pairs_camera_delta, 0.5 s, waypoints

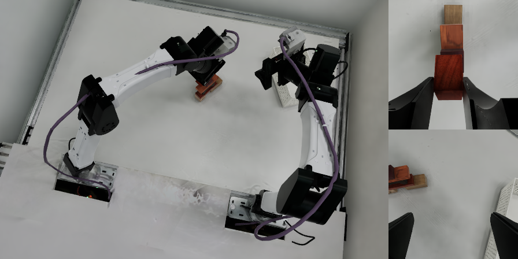R 233 -195 847, -47 -58 66, 85 -51 16, 86. L 37 -182 937, 37 -8 93, 67 71 -21, 29. Camera 998, 0 -27 -96

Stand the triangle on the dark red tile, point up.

R: position x=+0 y=+0 z=+0 rotation rx=+0.0 ry=+0.1 rz=+0.0 grip=+1 | L: position x=+9 y=-8 z=-8 rotation rx=+2.8 ry=+1.8 rz=-0.8 grip=-16
